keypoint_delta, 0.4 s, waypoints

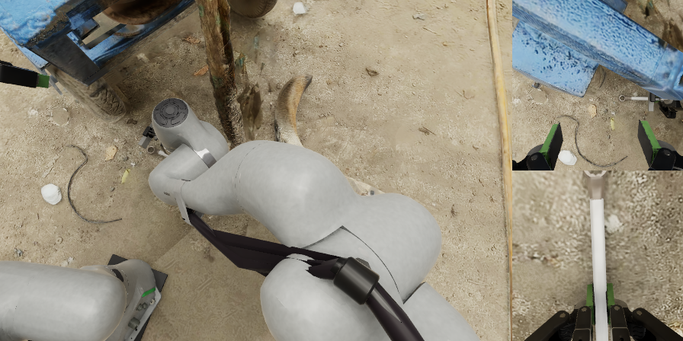R -208 817 302, -13 99 6, 37 0 93, 15. L -438 447 345, 15 88 46, 95 -1 -31, 88. Camera 838, 0 95 32, 100 0 0

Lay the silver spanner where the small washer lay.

R500498499488500477506500521 L500500500504500499496500501
